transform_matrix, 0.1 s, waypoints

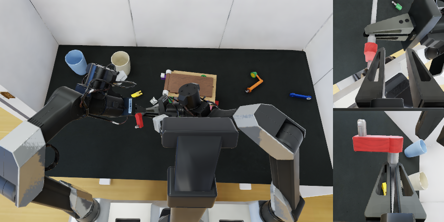R 281 122 218, 14 93 -33, 71 13 69, 8. L 261 133 280, 20 -62 -76, -17 -78 60, 29. Camera -30 40 968, 39 1 -92, 1 -100 -1
right matrix: -0.687 0.712 0.142 0.281 0.331 0.133 0.934 0.122 0.647 0.689 -0.327 0.218; gripper: 0.008
left matrix: 0.965 -0.172 0.199 0.261 -0.010 -0.781 -0.624 0.133 0.263 0.600 -0.755 0.280; gripper: 0.029

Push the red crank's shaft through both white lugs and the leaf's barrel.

right matrix: -0.767 0.640 0.049 0.260 0.185 0.147 0.972 0.112 0.615 0.754 -0.231 0.217; gripper: 0.000
left matrix: 0.973 -0.210 0.098 0.221 -0.145 -0.882 -0.449 0.142 0.181 0.423 -0.888 0.283; gripper: 0.030
